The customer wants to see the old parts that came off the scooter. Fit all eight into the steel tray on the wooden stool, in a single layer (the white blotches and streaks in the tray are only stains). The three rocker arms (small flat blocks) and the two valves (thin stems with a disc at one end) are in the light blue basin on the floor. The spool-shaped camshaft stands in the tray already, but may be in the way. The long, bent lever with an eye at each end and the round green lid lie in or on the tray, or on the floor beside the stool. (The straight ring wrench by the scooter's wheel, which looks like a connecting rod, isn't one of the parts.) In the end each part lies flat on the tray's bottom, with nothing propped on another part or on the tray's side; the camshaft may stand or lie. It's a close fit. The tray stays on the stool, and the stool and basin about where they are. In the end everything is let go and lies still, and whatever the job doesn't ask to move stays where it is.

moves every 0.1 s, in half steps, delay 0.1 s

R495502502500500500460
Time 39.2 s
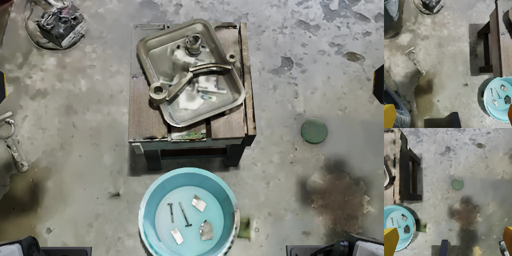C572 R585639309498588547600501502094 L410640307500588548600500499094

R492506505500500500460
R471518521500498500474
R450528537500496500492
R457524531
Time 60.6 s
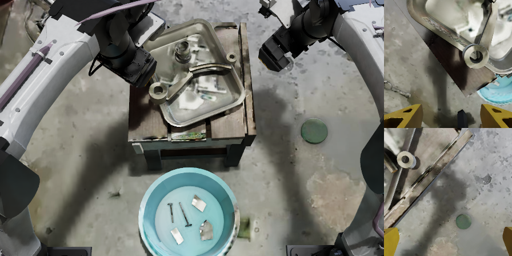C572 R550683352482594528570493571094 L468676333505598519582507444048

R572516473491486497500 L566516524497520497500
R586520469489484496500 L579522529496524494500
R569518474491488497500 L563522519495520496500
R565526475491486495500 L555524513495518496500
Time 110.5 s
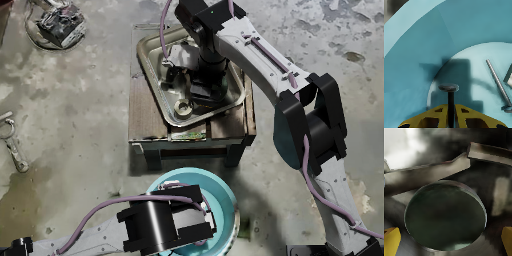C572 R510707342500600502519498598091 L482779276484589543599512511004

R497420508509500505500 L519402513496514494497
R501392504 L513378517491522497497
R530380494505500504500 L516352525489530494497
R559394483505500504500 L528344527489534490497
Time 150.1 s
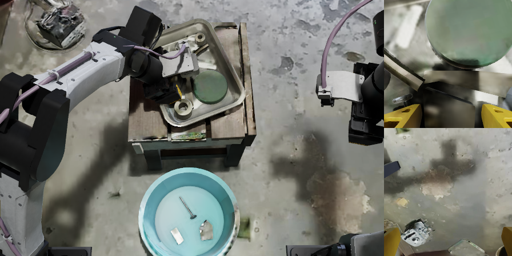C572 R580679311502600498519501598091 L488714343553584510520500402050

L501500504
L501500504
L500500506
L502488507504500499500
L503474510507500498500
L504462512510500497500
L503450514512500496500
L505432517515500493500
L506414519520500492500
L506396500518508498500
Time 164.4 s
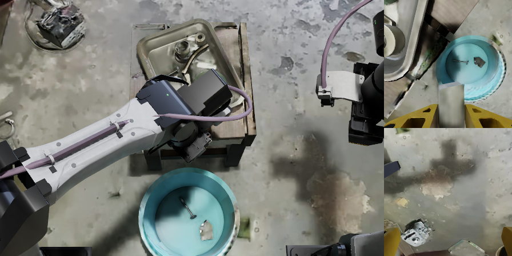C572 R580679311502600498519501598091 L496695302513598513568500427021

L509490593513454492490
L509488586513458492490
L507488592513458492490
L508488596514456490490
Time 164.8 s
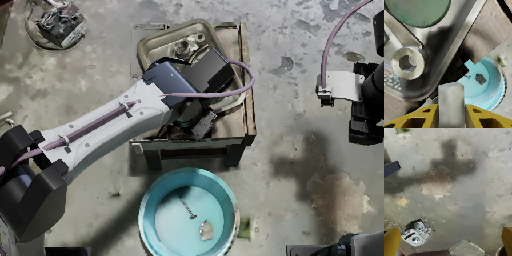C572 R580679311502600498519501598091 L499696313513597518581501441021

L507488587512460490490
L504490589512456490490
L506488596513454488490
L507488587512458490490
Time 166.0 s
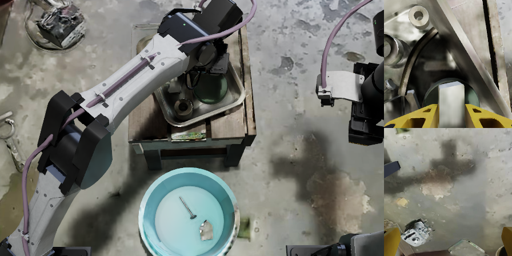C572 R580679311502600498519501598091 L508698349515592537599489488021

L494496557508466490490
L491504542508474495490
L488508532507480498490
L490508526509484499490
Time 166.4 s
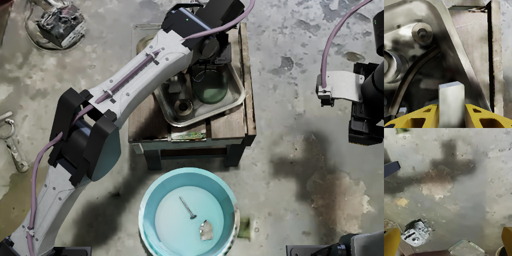C572 R580679311502600498519501598091 L509700355514591540599485500021

L492512523506486500490
L492512521506488502490
L490518516505490504490
L493514514506490502490
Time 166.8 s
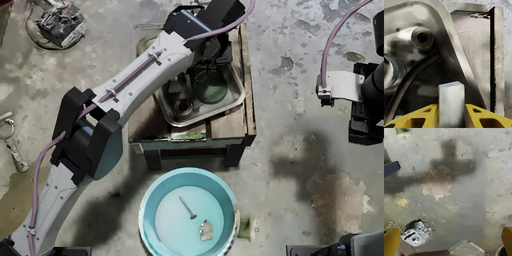C572 R580679311502600498519501598091 L509703356513590541599484503021

L491506514508490501490
L488506509505492504490
L484506503502492505490
L486500503501494503490
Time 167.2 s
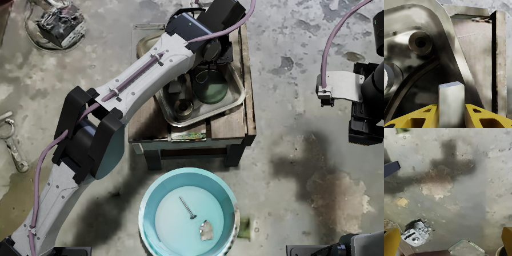C572 R580679311502600498519501598091 L510704358513589544599483504021

L486502503501494503490
L487502502501494503490
L487502502501494504490
L487500502501494503490
L488500504501494503490
L488500504501494503490
L488500504501494503490
L488500504501494503490
L488500504501494503490
L489500502501494503490
L490500503
L491500501
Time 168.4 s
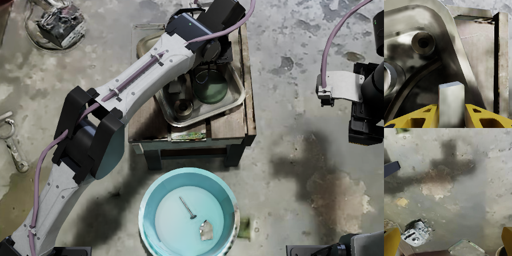C572 R580679311502600498519501598091 L509704358512589544599484505021

L493500502
L494500500
L494500500
L494500500
L494500500
L494500500
L494500500
L494500500
L494500500
L496498501
hold
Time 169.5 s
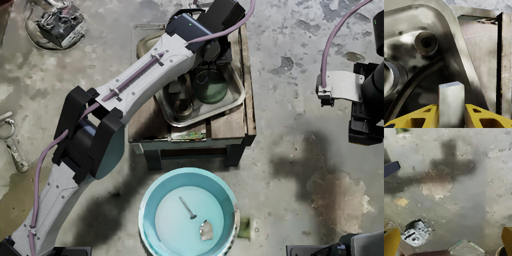C572 R580679311502600498519501598091 L509705358511589544599485506021

hold
L498504499
L498512499
L498510499
L500506500
L501506503503498499490
L500506500
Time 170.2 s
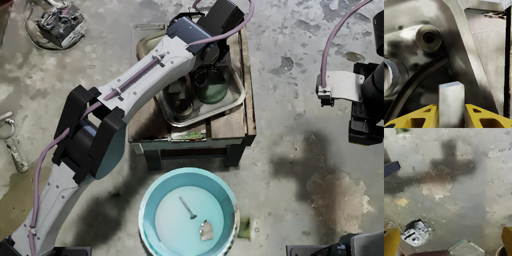C572 R580679311502600498519501598091 L508708357510590543599486506021

L501504503
L501508503
hold
L503496503
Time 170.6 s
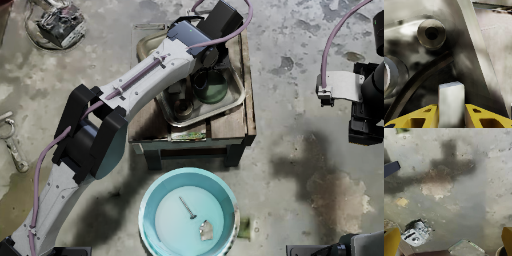C572 R580679311502600498519501598091 L508710357509590543599486507021

L503494503
L503492503
L503492503
L503492503
L503492503
L503492503
L503492503
L503490503
L503490503
L505490504
L505490504
L505490504
L505490504
L505490504
L503490503
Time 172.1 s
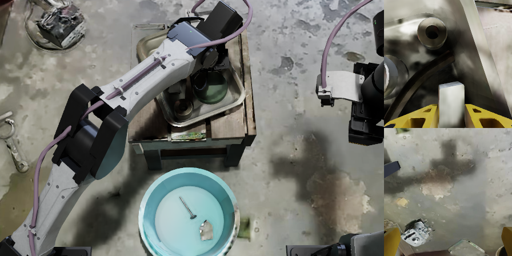C572 R580679311502600498519501598091 L508711357509590543599486508020

L503490503
L502492501
L502492501
L502492501
L502492501
L502492501
L502492501
L502492501
L502492501
L502498501
L504504501
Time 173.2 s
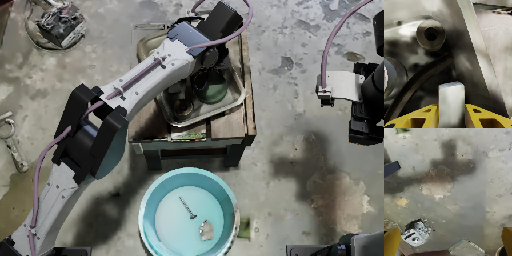C572 R580679311502600498519501598091 L508711357510589544599486507020

L503504499
L501510498
L501516496
L501514496
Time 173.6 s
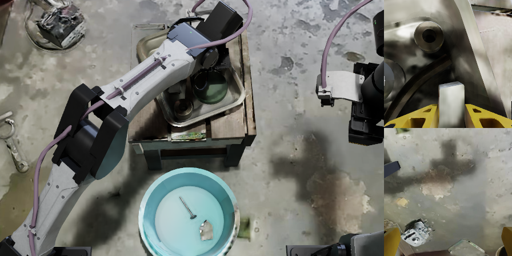C572 R580679311502600498519501598091 L508711358510589545599485507020

L501518496
L503520497
L503518497
L502518494
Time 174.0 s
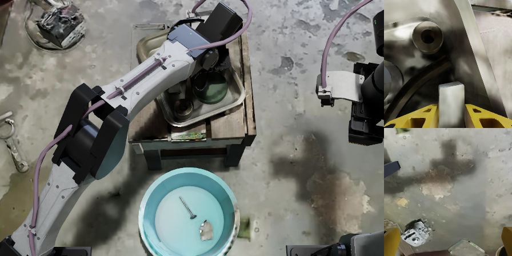C572 R580679311502600498519501598091 L509712358511589545598484507020

L500518494
L500520494
L500518494
L502516494
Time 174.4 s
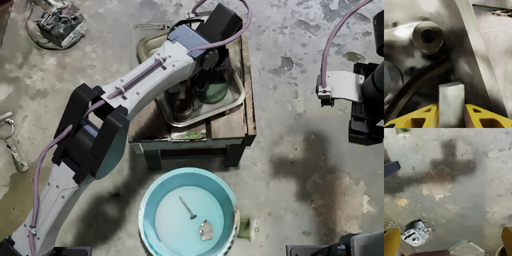C572 R580679311502600498519501598091 L509712358511589545598484508020

L502516494
L502516494
L502516494
L502516494
L502516494
L502516494
L502516494
L502516494
L502516494
L499516496
L497514497
L498508499
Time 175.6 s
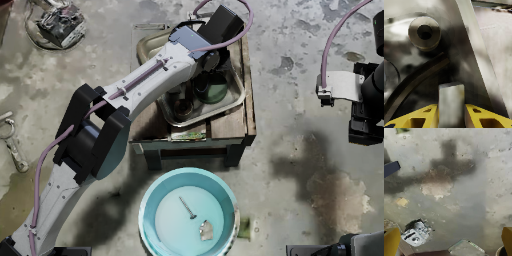C572 R580679311502600498519501598091 L509713357510589545599485507020

L497504501
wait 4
L499502502500498500514
L499502502500498500506
hold
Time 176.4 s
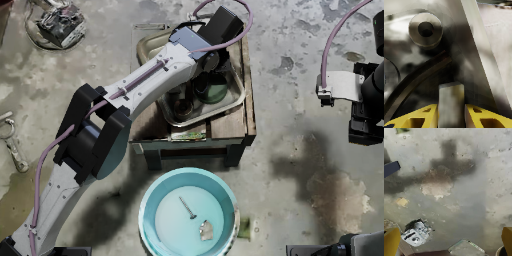C572 R580679311502600498519501598091 L509714357510589544599485507025

hold
hold
hold
hold
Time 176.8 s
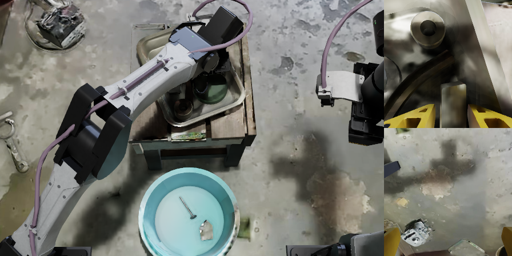C572 R580679311502600498519501598091 L509714357509589544599486508026

L502496501
L502496501
L503484503503500497500
L505470504506500496500
L506456506506500494500
L506442506509500493500
L509424510512500490500
L510406512515500488500
L506380494512496490508
L501358473509492493508
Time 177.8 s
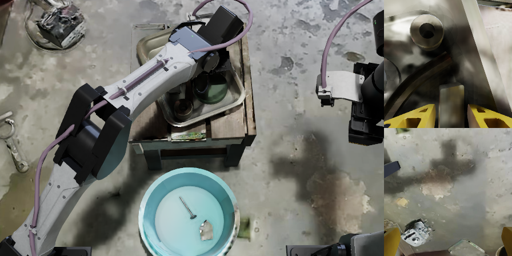C572 R580679311502600498519501598091 L509713357510589545598485508028

L498370446507490492500
L500390434510490491500
L491420420506490494500
L486448438503490497500
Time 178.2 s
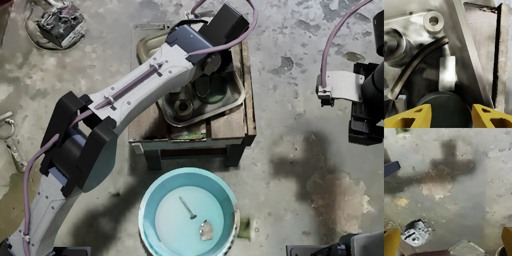C572 R580679311502600498519501598091 L509700349509588546598484512033

L483462436503490499500
L480464431503490499500
L479458418503490499500
L489452436504490495500
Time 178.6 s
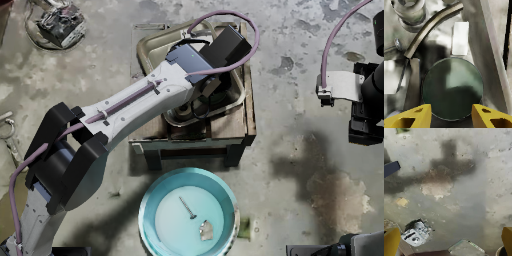C572 R580679311502600498519501598091 L506700337504590544598487516033

L486452438506490496500
L480458431503488497500
L475464416503488499500
L482462434503490497500
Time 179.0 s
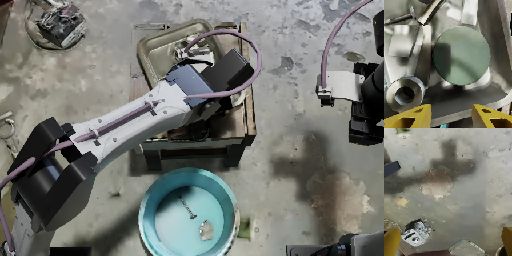C572 R580679311502600498519501598091 L505698325502590544597488519033

L480464433503490497500
L475468429503488499500
L471472415500488500500
L480470433501490498500
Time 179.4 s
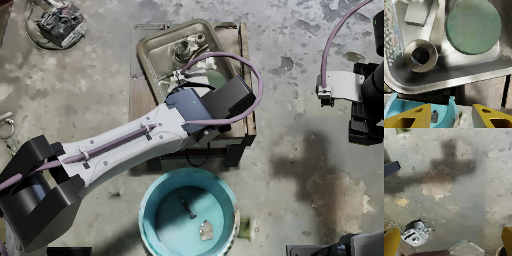C572 R580679311502600498519501598091 L503697313499590543597490523033

L478476437501488496500
L474486431503486499500
L471492417500484500500
L477488434501486498500
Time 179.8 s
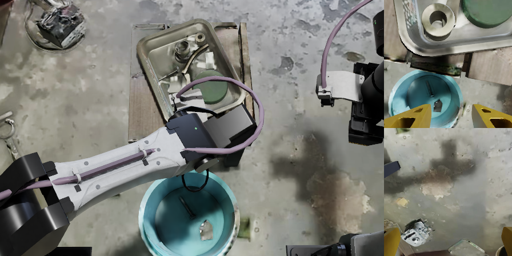C572 R580679311502600498519501598091 L501697301496591542596492527033

L476498442503486499500
L474512442502484501500
L472524430499484502500
L477514447500486500500
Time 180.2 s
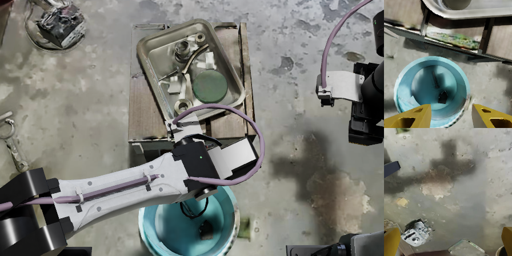C572 R580679311502600498519501598091 L499701290492591540595494532033

L478526460501484498500
L478540467502484501500
L478558462499484502500
L479550469499488504500
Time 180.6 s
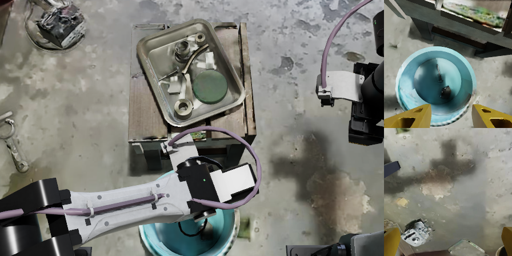C572 R580679311502600498519501598091 L498707283490591540592494538033

L478562477498488506500
L482570485498488506500
L480584484497488508500
L476566485497490509500
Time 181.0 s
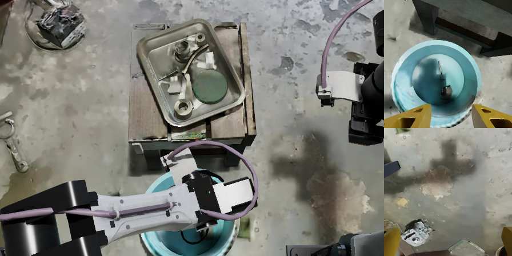C572 R580679311502600498519501598091 L498718280487591538590495543033

L478564490497490508500
L485568495498490506500
L483584494497490508500
L479566494497492508500
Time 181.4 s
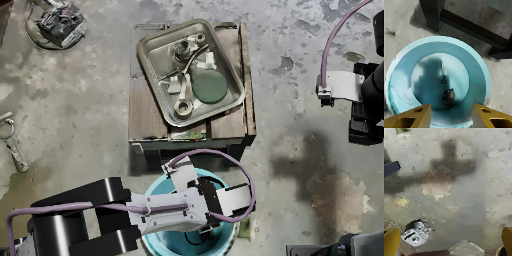C572 R580679311502600498519501598091 L497730280483591537588497547033

L481564495497492508500
L484566496498492506500
L484580498495490507500
L489560500496492505500
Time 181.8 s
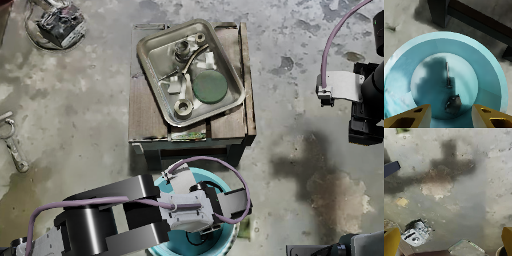C572 R580679311502600498519501598091 L495743279478591536586501551033

L499556502497492501500
L512560507499492497500
L511574506498490499500
L501556503497490501500
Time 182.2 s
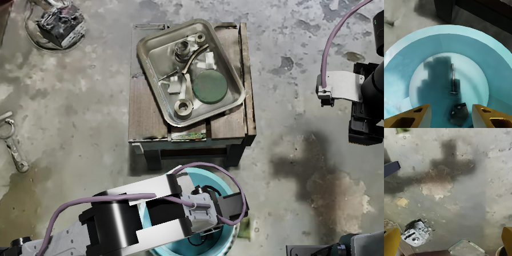C572 R580679311502600498519501598091 L494755279474590535585504553033

L502556505497490501500
L510560508499490497500
L509576510499488497500
L498556506497490501500
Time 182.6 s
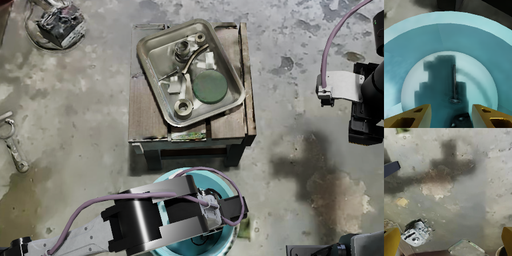C572 R580679311502600498519501598091 L494767279472590534583505556033

L502552505498490499500
L512548507499492496500
L514550507501492496500
L505538504
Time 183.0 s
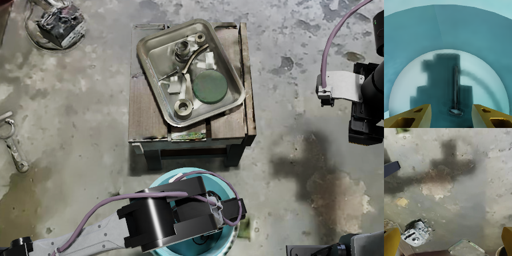C572 R580679311502600498519501598091 L493778279470590533581506558033

L507530505
L511522504501498496500
L513520505
L509518503503498497500
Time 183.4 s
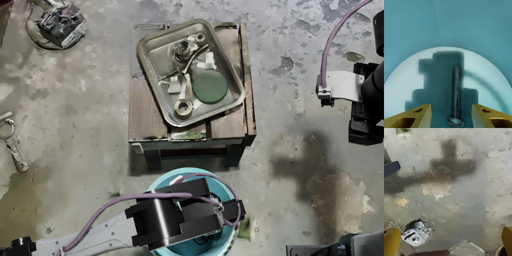C572 R580679311502600498519501598091 L494784279469589533580505560033

L509516505
L509510505
L511508506503500497500
L511508506
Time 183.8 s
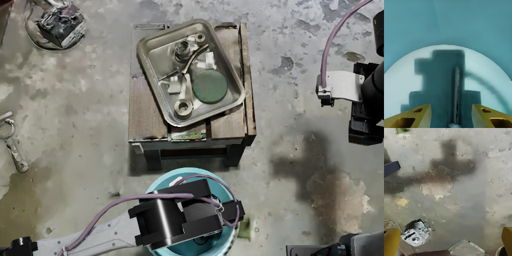C572 R580679311502600498519501598091 L494787279470589533579505561033

L509508505
L508504503
L509500503
L509498503
